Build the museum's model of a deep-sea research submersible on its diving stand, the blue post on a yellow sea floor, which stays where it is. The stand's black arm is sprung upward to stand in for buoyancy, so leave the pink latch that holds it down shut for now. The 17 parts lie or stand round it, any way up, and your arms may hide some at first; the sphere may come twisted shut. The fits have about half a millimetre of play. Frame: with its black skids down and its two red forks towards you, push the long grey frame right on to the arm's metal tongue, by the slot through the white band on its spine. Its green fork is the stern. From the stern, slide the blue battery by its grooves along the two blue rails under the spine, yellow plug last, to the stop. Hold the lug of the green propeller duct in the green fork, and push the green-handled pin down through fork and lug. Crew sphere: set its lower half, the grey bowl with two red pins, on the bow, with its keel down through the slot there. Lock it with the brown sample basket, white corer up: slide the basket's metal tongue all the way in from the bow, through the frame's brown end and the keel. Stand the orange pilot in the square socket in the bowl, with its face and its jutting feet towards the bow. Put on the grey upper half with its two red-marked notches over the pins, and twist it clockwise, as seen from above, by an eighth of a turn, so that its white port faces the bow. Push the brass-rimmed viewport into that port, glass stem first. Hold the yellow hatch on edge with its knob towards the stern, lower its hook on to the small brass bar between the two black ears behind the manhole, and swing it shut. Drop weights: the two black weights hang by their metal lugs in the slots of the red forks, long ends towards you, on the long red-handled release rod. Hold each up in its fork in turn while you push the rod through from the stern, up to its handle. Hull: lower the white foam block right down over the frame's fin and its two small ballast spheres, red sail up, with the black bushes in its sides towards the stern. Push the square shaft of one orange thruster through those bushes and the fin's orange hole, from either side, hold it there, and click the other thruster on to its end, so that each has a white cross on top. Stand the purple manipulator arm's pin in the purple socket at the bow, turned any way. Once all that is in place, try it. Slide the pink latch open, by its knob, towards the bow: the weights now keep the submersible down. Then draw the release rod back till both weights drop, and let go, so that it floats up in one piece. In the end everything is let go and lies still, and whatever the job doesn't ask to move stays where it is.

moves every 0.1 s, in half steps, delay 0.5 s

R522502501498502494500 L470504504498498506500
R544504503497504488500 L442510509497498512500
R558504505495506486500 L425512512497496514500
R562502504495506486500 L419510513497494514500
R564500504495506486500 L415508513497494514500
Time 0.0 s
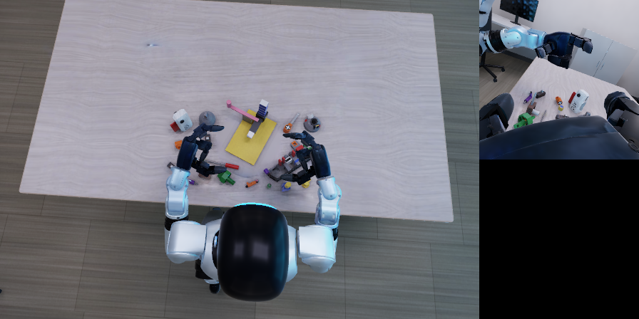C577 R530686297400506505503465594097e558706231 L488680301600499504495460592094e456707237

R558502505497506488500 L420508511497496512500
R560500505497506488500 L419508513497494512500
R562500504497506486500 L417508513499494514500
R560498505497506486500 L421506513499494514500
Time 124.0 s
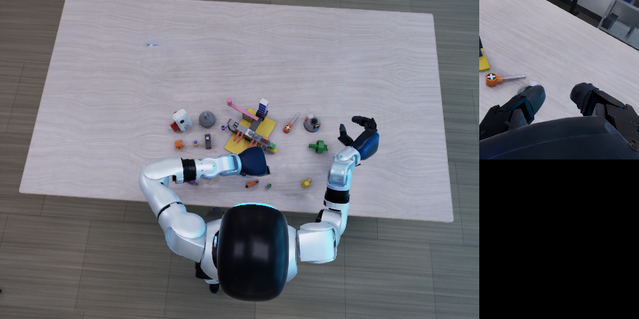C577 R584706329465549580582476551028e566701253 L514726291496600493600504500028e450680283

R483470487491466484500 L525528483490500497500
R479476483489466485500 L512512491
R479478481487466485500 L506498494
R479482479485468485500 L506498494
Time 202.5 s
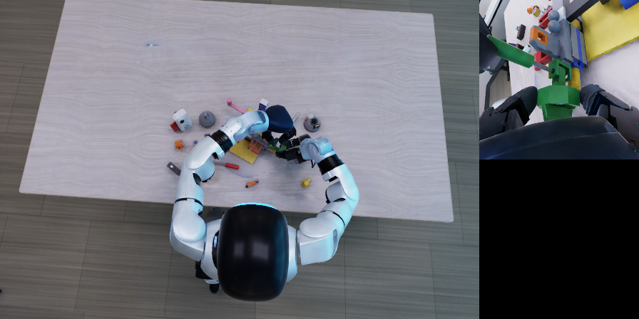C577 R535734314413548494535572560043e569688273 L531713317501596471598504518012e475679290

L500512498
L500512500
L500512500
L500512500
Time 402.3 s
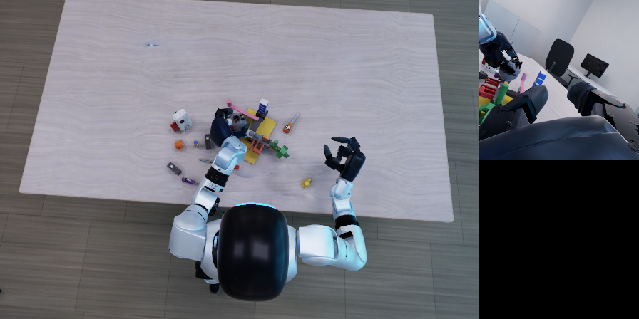C577 R567700311425488565561451562021e574696235 L499719337559552563426503567057e475703268

L500492498498500500490
L500490498
L500488498498500500490
L500490500
L500492502
L502496502
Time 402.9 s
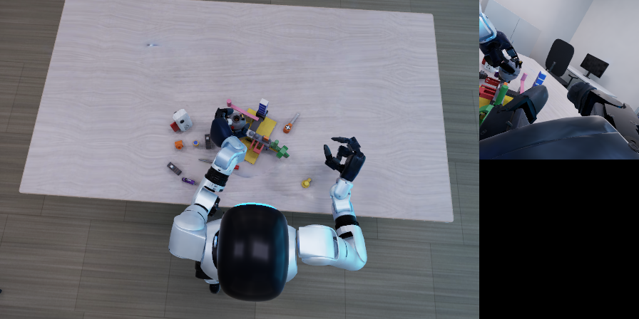C577 R567700311425488565561451562021e574696235 L499718337559553562427502568057e475703268

L502496502
L502498502
hold
hold
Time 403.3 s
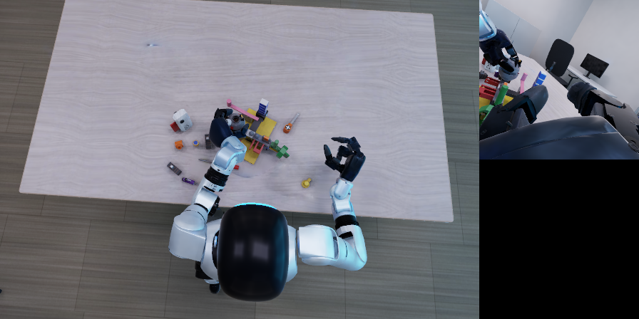C577 R567700311425488565561451562021e574696235 L498718337558554561426502568057e475703269

hold
hold
hold
hold
L500500502
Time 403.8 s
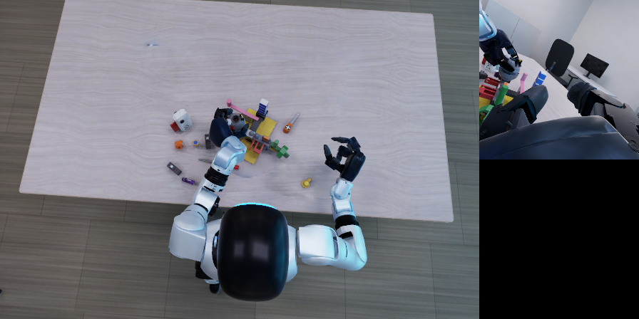C577 R567700311425488565561451562021e574696235 L498718337558554561426502568057e475703269

L500500502
L502502502
L502502502
hold
L500502500
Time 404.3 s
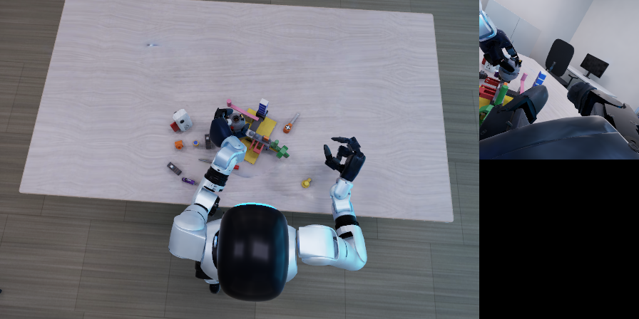C577 R567700311425488565561451562021e574696235 L498718337558553561426503568057e475703269

hold
L500504500
L500504500
L500506500
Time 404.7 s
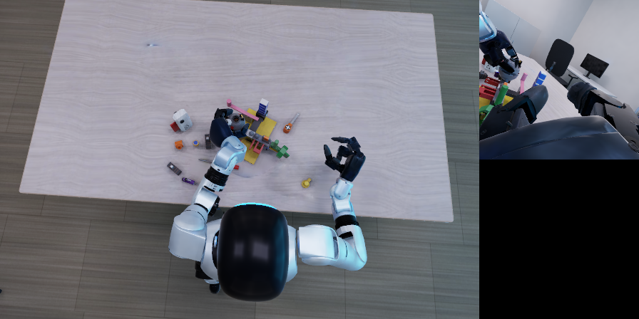C577 R567700311425488565561451562021e574696235 L498718337558553562426503567057e475703269

L500506498
L500508498
L500508498
L500508498
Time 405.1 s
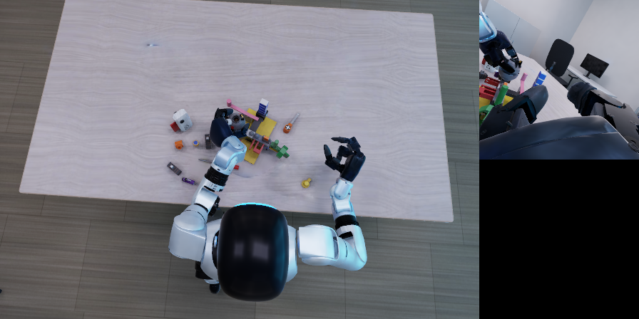C577 R567700311425488565561451562021e574696235 L498718337559553562426503567057e475703269

L498510498
L498510498
L498510496
L500500500500500500490
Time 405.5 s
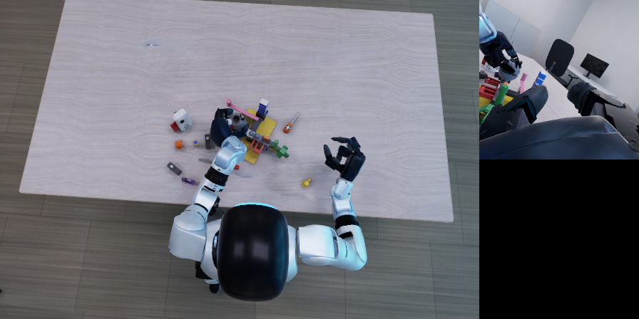C577 R567700311425488565561451562021e574696235 L499719337559552562426503567057e475703269

hold
hold
hold
L500498500
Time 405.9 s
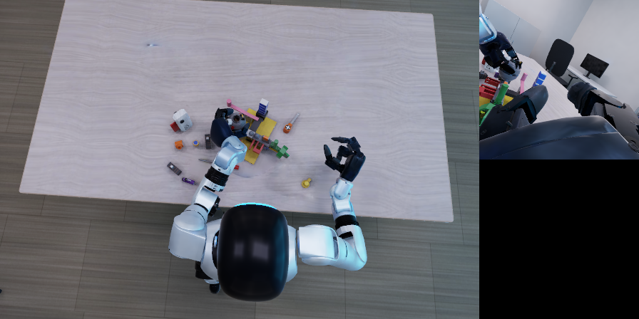C577 R567700311425488565561451562021e574696235 L499719337559552562426503567057e475703269

L500496500
L500496500
hold
hold
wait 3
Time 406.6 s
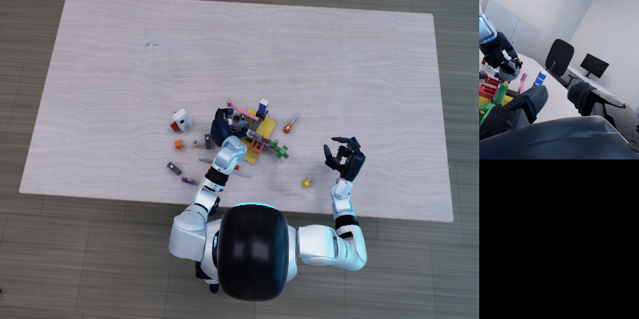C577 R567700311425488565561451562021e574696235 L499719337559552562426503568057e475703269

hold
hold
hold
hold
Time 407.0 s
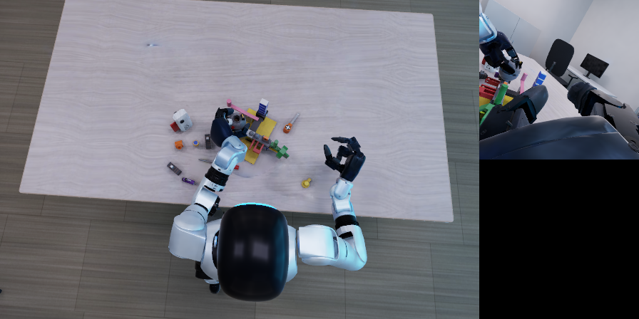C577 R567700311425488565561451562021e574696235 L499718337559552562426503568057e475703269

hold
L496494500
L494490502
L496488502500500502490
L498490502
L498494500
L500498500
L500502500
hold
L500504500
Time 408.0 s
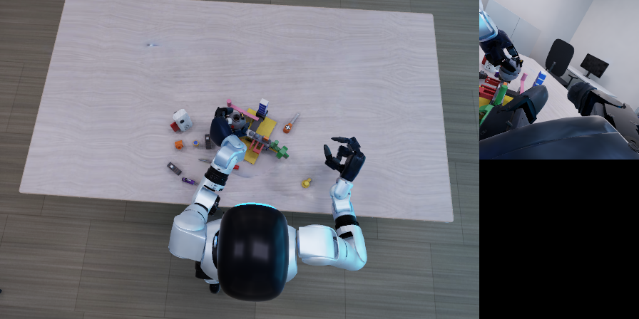C577 R567700311425488565561451562021e574696235 L499717338558553562427502568057e475703269

L502506500
L502508500
L502506498
L502504498
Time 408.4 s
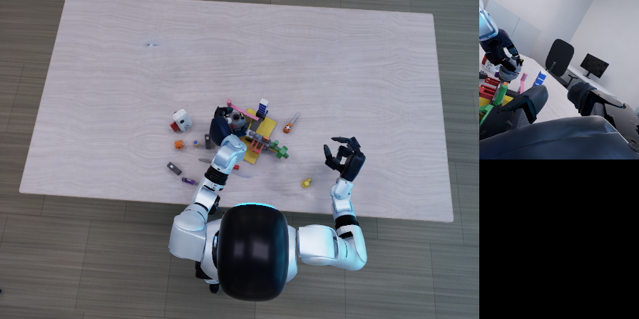C577 R567700311425488565561451562021e574696235 L498716338558553562426502568057e475703269

L502504498
hold
hold
hold
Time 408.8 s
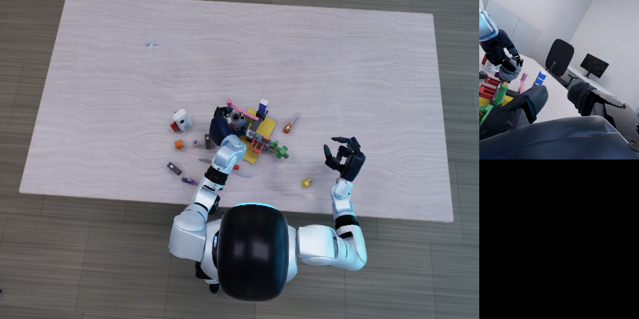C577 R567700311425488565561451562021e574696235 L498717338558552562426502567057e475703269

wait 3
L500504500498504500490
L502506500
L500506500
L502504500
L502504500
L500504500
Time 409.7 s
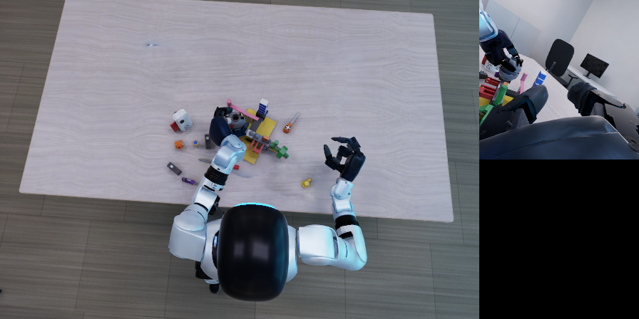C577 R567700311425488565561451562021e574696235 L498717338558552562426502568057e475703269

L500504500
L500504500
L500504500
L500504500
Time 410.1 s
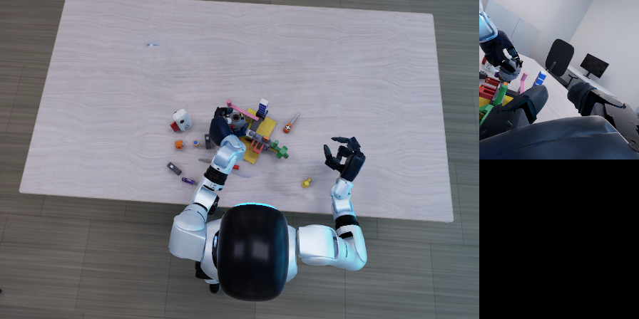C577 R567700311425488565561451562021e574696235 L498718338559553561427503568057e475703269

L498504500
L498504500
L500504500
L498504500
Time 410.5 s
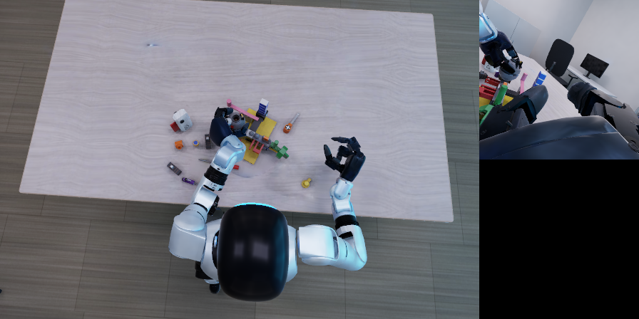C577 R567700311425488565561451562021e574696235 L498719338559553561427503569057e475703269

L498504500
L498504500
hold
L498504500
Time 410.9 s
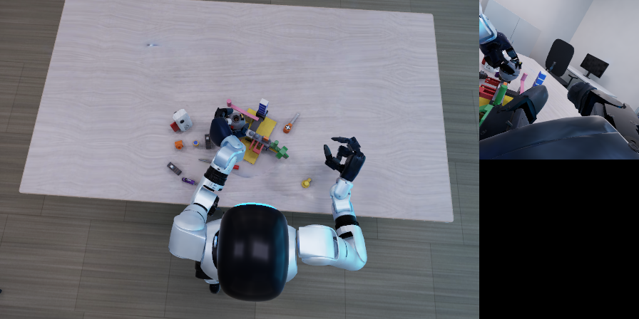C577 R567700311425488565561451562021e574696235 L498719338559553561427503569057e475703269

L498504500
L498504500
hold
L498504500
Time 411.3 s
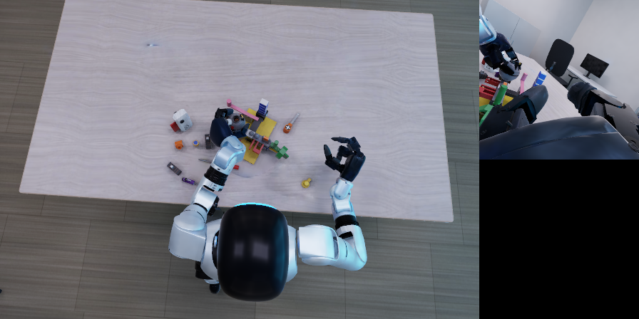C577 R567700311425488565561451562021e574696235 L499720338560553561427504569057e475703269

L498504500
L498506500
L498506500
L498506500
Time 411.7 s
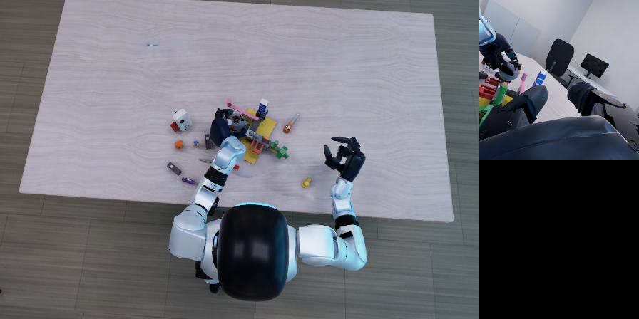C577 R567700311425488565561451562021e574696235 L499720337560553561427503568057e475703269

L498506500
L500506498
L500506498
L500500500500500500490
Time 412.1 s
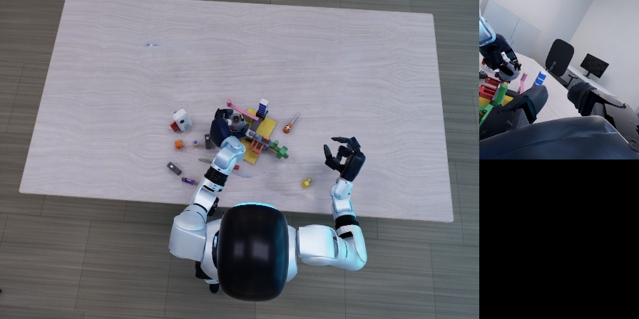C577 R567700311425488565561451562021e574696235 L498721338559552561427503568057e474703268

hold
hold
hold
L502500500500504500490
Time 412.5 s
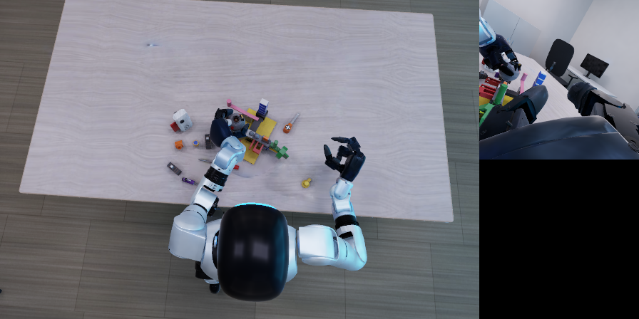C577 R567700311425488565561451562021e574696235 L498721338559552561427503568057e474703269

L502500500500506500490
L502500500500510500490
L500500500500510500490
L502500500500514500490
L504502498500518500490
L504502498498524500490
L506500496498526498490
L504502496498526498490
L504500496498526498490
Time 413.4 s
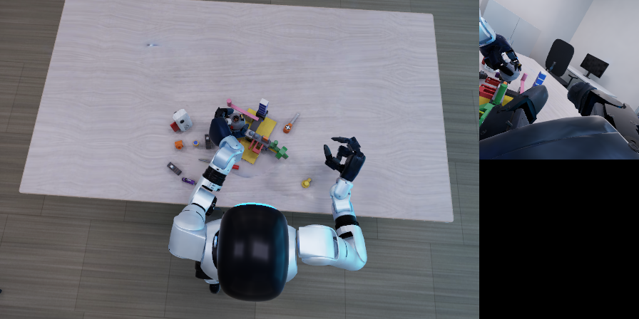C577 R567700311425488565561451562021e574696235 L498721338563552558431502573057e472703269

L506500496498526498490
L506500496498526498490
L504500498498526498490
L504500498498526498490
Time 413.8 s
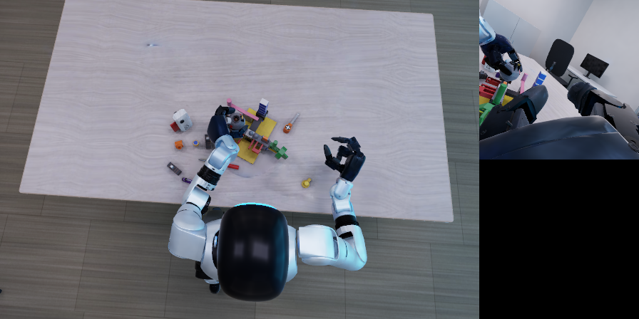C577 R567700311425488565561451562021e574696235 L499721338570552548443502582057e467702270

L504502498498526498490
L502500498498526498490
L504500498498526498490
L504500498498526498490
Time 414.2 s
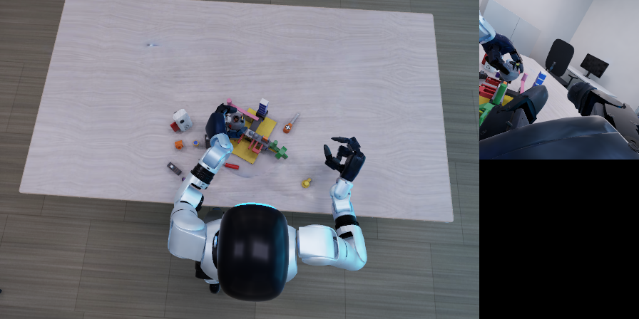C577 R567700311425488565561451562021e574696235 L499721338577552537456501590057e463701271

L504500498498524496490
L504500498498526496490
L504500498498526498490
L504500496498526498490
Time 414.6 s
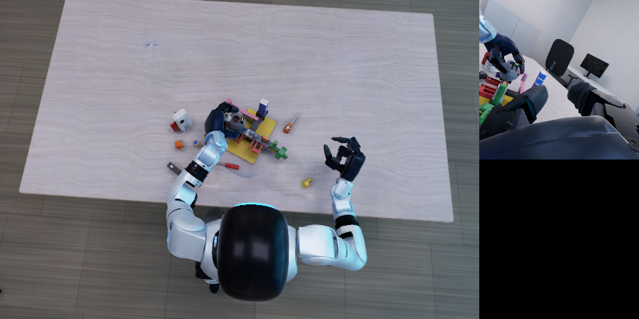C577 R567700311425488565561451562021e574696235 L500721338582553524471502596057e459699272

L504500498498518498490
L502500498498510498490
L502500498498508498490
L502500498498510498490
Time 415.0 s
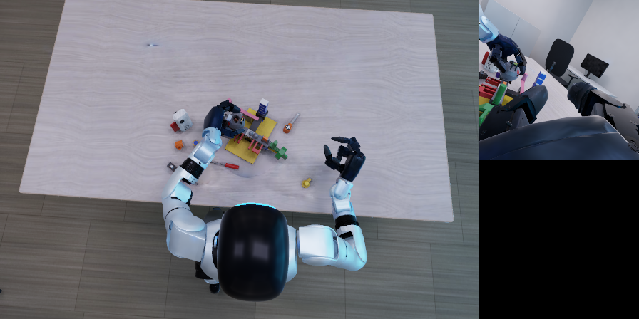C577 R567700311425488565561451562021e574696235 L500721337585552511486502599057e456696274

L502500498498512496490
L502500498498512496490
L504500498498512498490
L504500498498512498490
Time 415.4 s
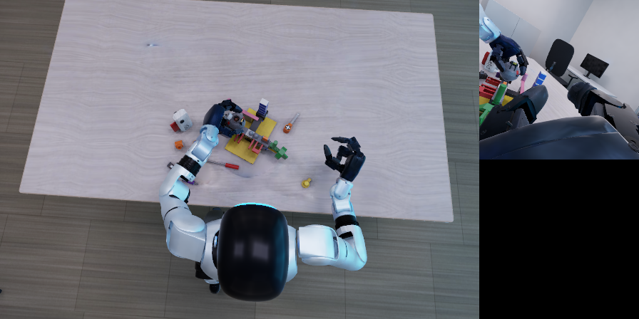C577 R567700311425488565561451562021e574696235 L500721337585552504494502600057e455695275

L502500500498508498490
hold
L500500500500500500490
hold
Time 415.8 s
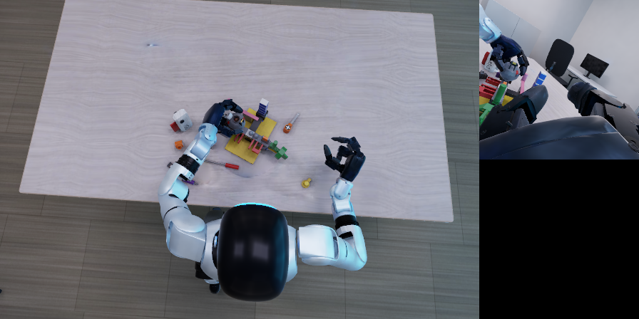C577 R567700311425488565561451562021e574696235 L500721337586552498501502600057e455694276

L500498500
hold
hold
L498498500498500498520
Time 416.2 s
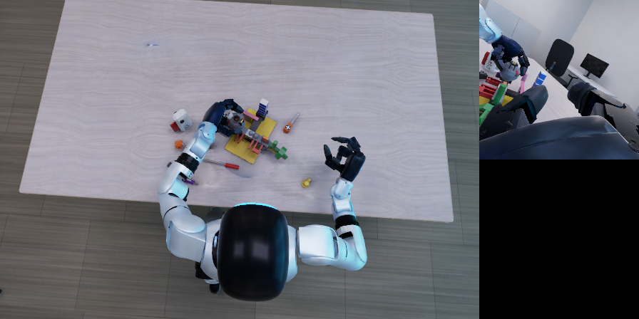C577 R567700311425488565561451562021e574696235 L500721337586551495504502600057e455693276

L498498500498500498520
L498498500498500498517
L496496504502498498511
L496494506502498498508
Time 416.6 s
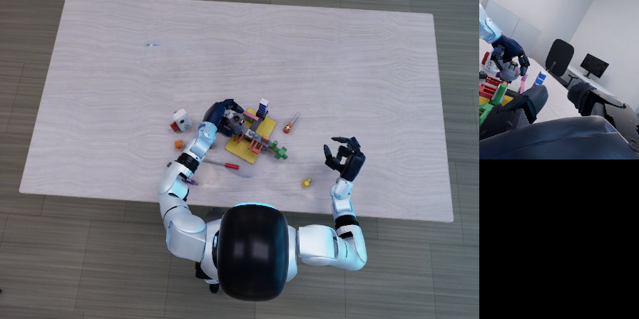C577 R567700311425488565561451562021e574696235 L500721337585552495504502600057e455694276

L496494506502498498507
L496494506502498498506
L496492506502498498505
L496492506502498498505
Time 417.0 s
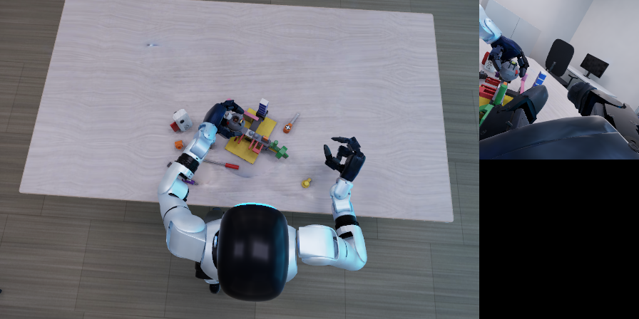C577 R567700311425488565561451562021e574696235 L501722336585552493506504600065e455694276

L496492506502498500505
L496494506502498500505
L498492506
L498492506
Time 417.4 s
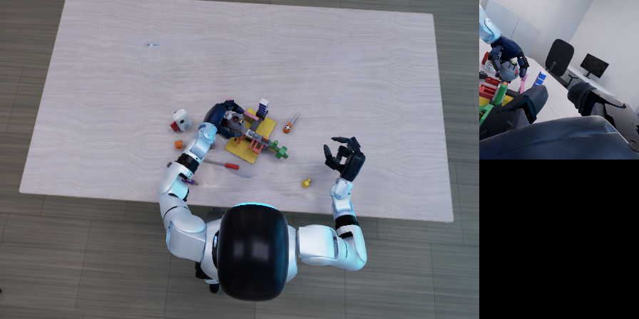C577 R567700311425488565561451562021e574696235 L501722336585552492506504600067e455694276

L496492506
L498492508
L498492508
L498492506
L498492506
L498492508
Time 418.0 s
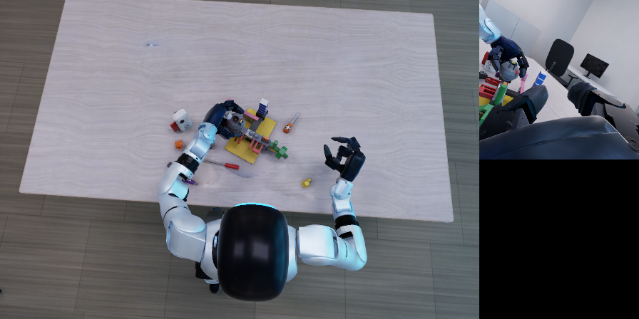C577 R567700311425488565561451562022e574696235 L501722336585552492506505600068e455694276

L498492508
L496492506
L498490506
L498490506
L496492508
L496492508
L496492508
L496492508
L496492508
L482482507
L466474508
L456452505504496506500
L454440503503494510500
L462428496499494522500
L468426496498492532500
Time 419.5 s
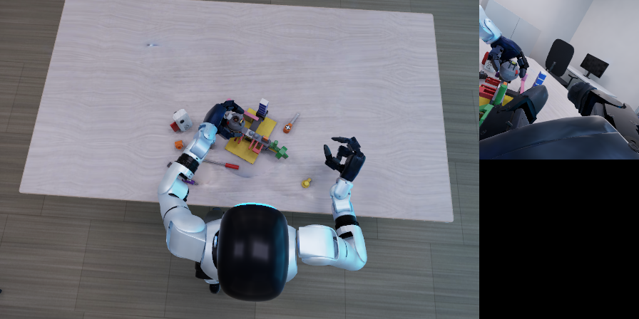C577 R567700311425488565561451562022e574696235 L500722336585552492506505600068e453693276

L472430494498490538496
L471442492496490540500
L467460490494488542494
L465468490496488542495
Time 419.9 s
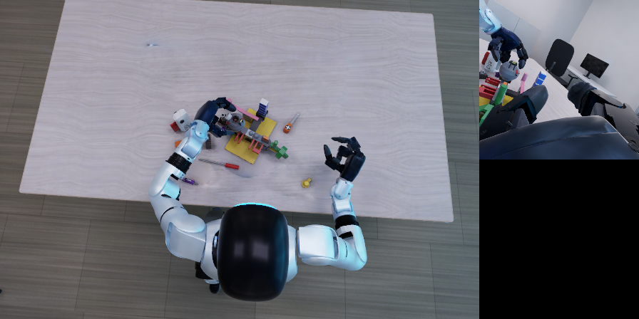C577 R567700311425488565561451562022e574696235 L493714335580559493505504600068e448689276

L465482490496488542492
L463486492497488544493
L462494494499488544490
L460500494499488544492
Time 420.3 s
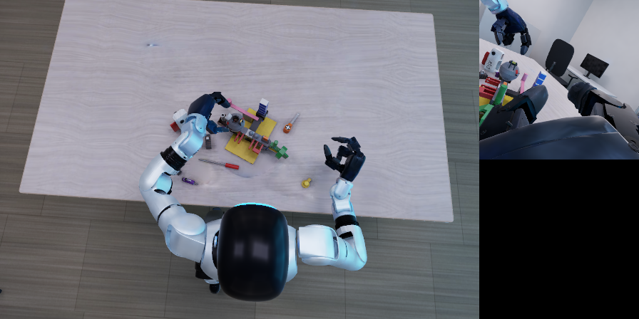C577 R567700311425488565561451562022e574696235 L489703334564576494501507600067e446680280

L462506494499488544489
L464506498501488544492
L464512496501488544490
L466520494496488542493
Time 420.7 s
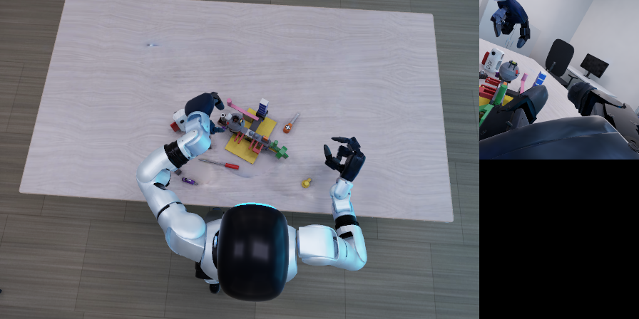C577 R567700311425488565561451562022e574696235 L486701331543590493496510599060e447673284

L465536484490486541491
L461542484490486543493
L463548488494486542495
L461550492496486542500
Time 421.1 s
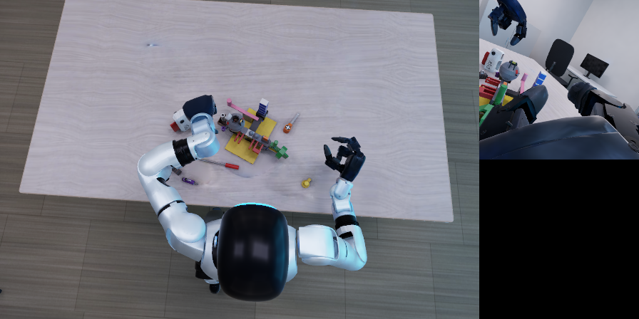C577 R567700311425488565561451562022e574696235 L481702330517598495491507599050e451667287

L464560494498486542500
L466562496500488542500
L474542499502490528500
L474534503503490524500
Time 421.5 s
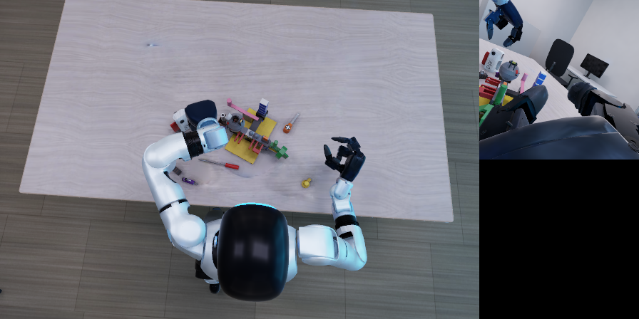C577 R567700311425488565561451562022e574696235 L477709327492599491485508599042e457663290

L476534505503490524500
L478540505503492526500e546522499
L475524511505492522500e538510500
L475520509505492514500
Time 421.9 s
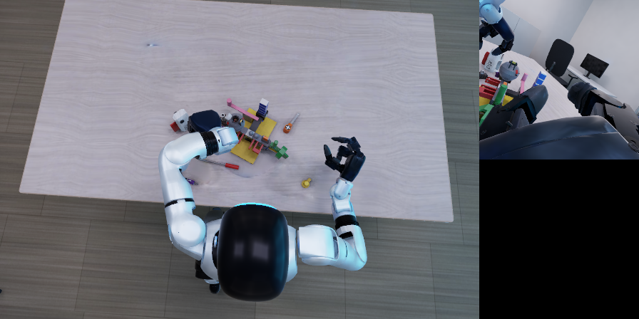C577 R567700311425488565561451562022e574696235 L473721324470594487480507598042e465668292

L478516507504494508500
L480512509506496506500
L485508511506496504500
L487506511506498504500e512498501
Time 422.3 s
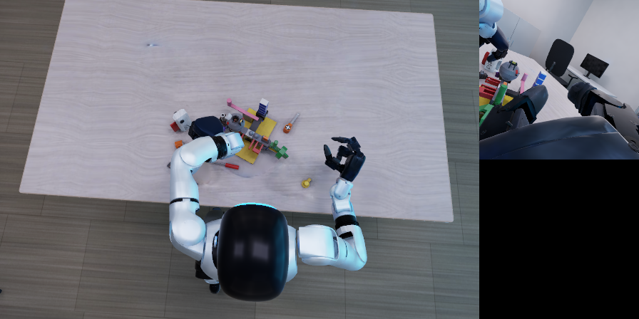C577 R567700311425488565561451562022e574696235 L472728323458590485477505597042e471673292

L487506511506498504500e514496501
L486508509506496504500
L487504511506496504500
L489498511506496502500
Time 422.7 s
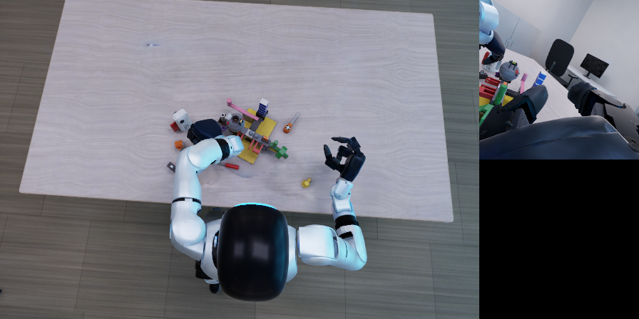C577 R567700311425488565561451562022e574696235 L470732323456588484475505597042e473675291

L491492511506496502500
L491492511506496502500
L491492511504496502500
L491492511504496502500
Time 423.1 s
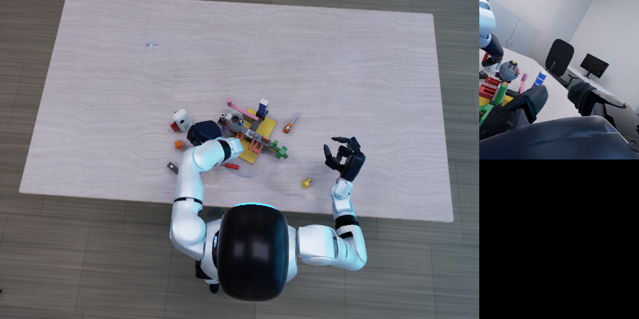C577 R567700311425488565561451562022e574696235 L469735323455588485476505597042e475675291

L491492511506496502500
L493490514508498504500
L493490514508498504500
L491490513506498502500
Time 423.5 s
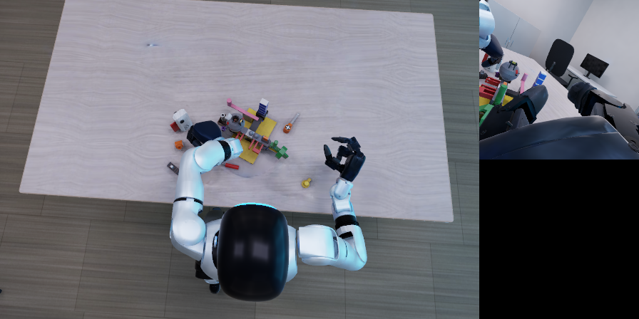C577 R567700311425488565561451562022e574696235 L469735322455588484476505597042e475675291

L493490510506498502500
L493490510506498502500
L493490512506498502500
L493492510504496502500
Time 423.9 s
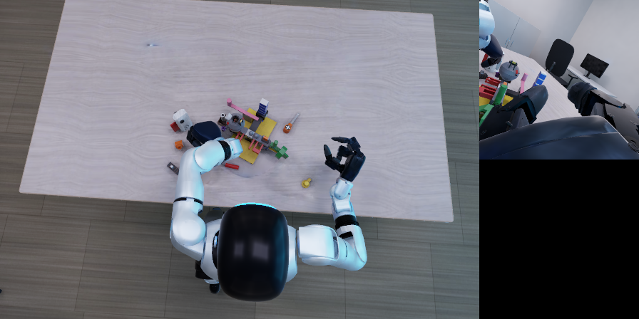C577 R567700311425488565561451562022e574696235 L468735323455588484475505597042e475676291

L493490510504496502500
L491490513506498504500
L491488515506498504500
L493488514508498504500
